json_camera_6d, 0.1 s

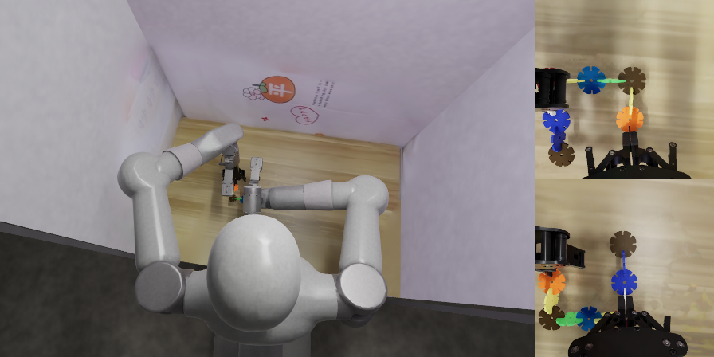R -49 62 1252, 0 -3 100, 100 3 0, 1. L -134 10 1272, -1 54 84, -100 -3 0, 1. Camera 1261, 0 -32 -95
{"right": {"position": [-0.049, 0.062, 1.252], "rotation": [0.029, -0.999, -0.031, 1.000, 0.029, 0.002], "gripper": 0.001}, "left": {"position": [-0.134, 0.010, 1.272], "rotation": [-0.024, 0.841, -0.541, -1.000, -0.027, 0.003], "gripper": 0.001}}

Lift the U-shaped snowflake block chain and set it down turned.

{"right": {"position": [-0.021, 0.046, 1.253], "rotation": [-0.104, -0.994, -0.039, 0.994, -0.106, 0.040], "gripper": 0.000}, "left": {"position": [-0.116, 0.008, 1.269], "rotation": [0.110, 0.835, -0.539, -0.994, 0.104, -0.042], "gripper": 0.000}}
